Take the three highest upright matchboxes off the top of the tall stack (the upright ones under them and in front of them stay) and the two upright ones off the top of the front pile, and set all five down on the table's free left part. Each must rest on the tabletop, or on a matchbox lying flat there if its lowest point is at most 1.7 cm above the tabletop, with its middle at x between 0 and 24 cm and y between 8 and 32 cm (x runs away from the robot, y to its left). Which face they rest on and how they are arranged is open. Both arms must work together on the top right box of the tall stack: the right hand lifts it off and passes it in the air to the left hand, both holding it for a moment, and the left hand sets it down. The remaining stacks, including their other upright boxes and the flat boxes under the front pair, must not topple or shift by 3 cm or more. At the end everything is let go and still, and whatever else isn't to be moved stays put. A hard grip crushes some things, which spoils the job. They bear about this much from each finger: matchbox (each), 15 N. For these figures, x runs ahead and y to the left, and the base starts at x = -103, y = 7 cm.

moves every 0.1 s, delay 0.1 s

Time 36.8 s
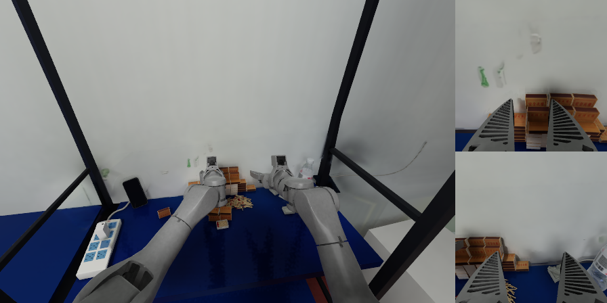C530 R544623425493544589600500508119e552604269 L481633439487544589599500514071e443592294 E500530

L499500504
L499500504500499500500e508500501
L499499504e508500500
L501501502
L499501502
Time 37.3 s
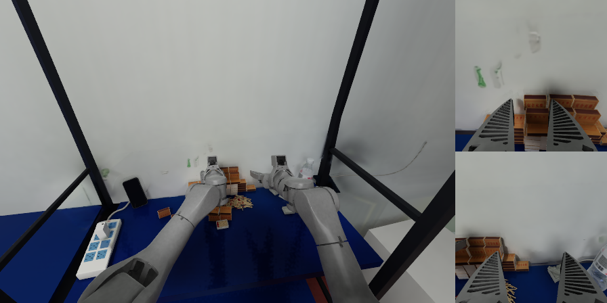C530 R544623425493544589600500508119e552604269 L481634440487545589599500515071e445592294 E500530

L497500502
L497498503
L497498503
L497498504
L497498504
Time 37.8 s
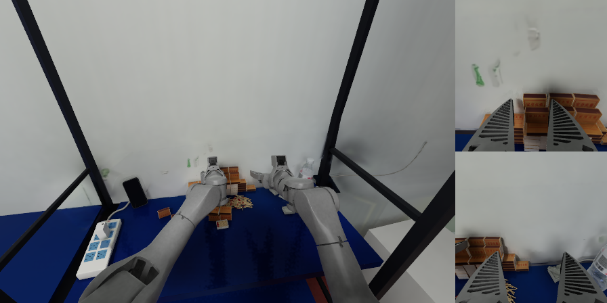C530 R544623425493544589600500508119e552604269 L481635441487545588599500515071e445591295 E500530

L497498504
L497498504
L497498503
L498498503
L498498502
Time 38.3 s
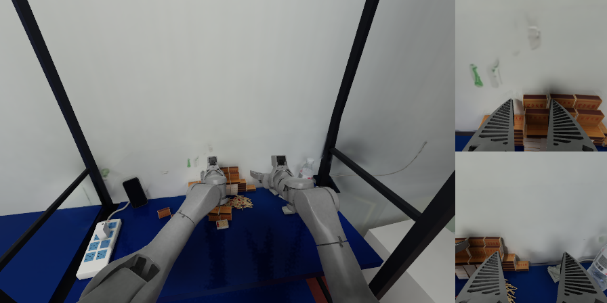C530 R544623425493544589600500508119e552604269 L481635442487545588599500515071e445591296 E500530

L498497501
L498497501
L498497501
L498498501
L499498501
hold
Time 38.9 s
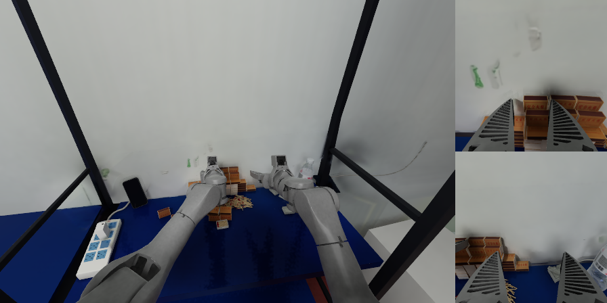C530 R544623425493544589600500508119e552604269 L480635443487544589599500515071e445591296 E500530

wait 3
L499500500500500500484
L499500500500500500484
L500500499500500500493
hold
hold
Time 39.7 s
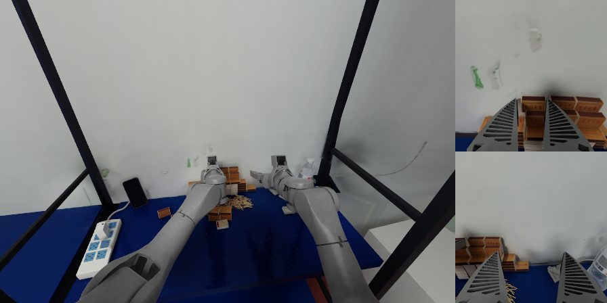C530 R544623425493544589600500508119e552604269 L480634443487544589599500515054e445590296 E500530

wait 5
L500501500
L501502500500501501500
L501503502
L501503504
L500500506
L501499506
L502498504501501499491
